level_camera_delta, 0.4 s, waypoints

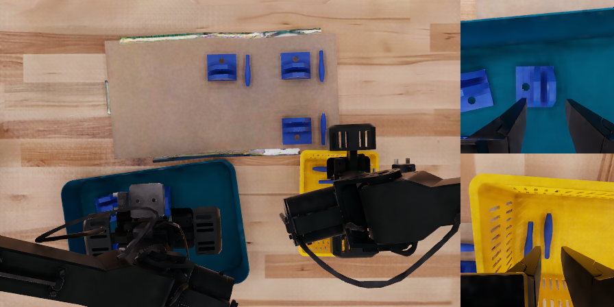R 165 808 -69, -1 100 2, 4 2 -100, 14. L -100 797 -111, -2 96 26, 100 1 6, 30. Camera 857, 0 100 -3, 100 0 0

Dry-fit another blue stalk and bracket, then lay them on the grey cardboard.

R507533500500499500499 L500532498500500500499
